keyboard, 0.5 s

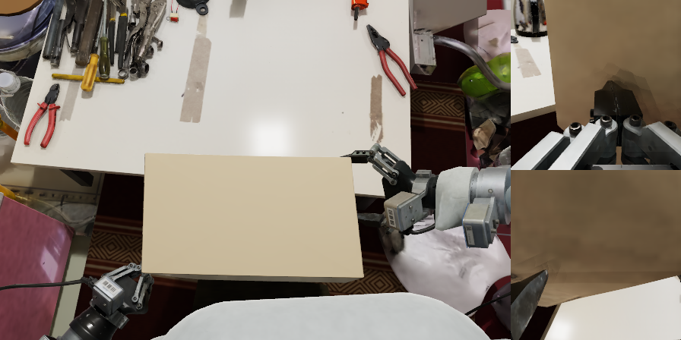R 141 705 197, -78 58 22, -28 -64 72, 101. L -153 768 114, 59 12 80, 81 -10 -58, 0. Camera 901, 0 95 31, 100 0 0

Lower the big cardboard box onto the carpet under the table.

R> a1 f53 s3 i3 L> d2 f57 s1 k3
